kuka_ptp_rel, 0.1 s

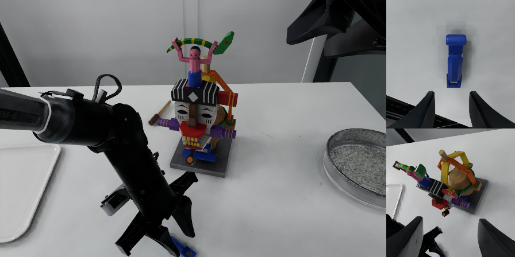R joints 11 66 -75 23 58 4, 295 -164 352, 62 42 -66, 18 -90 -40, 50. L joints -35 111 -66 -39 55 -63, 215 5 44, -31 -41 -86, 80 -60 0, 33. Camera -2 -21 470, 76 1 -65, 0 -100 -1

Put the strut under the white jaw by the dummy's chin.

L: PTP_REL {A1 -0.32, A2 0.42, A3 0.15, A4 -0.37, A5 -0.61, A6 0.26}
L: GRIP(33.7)
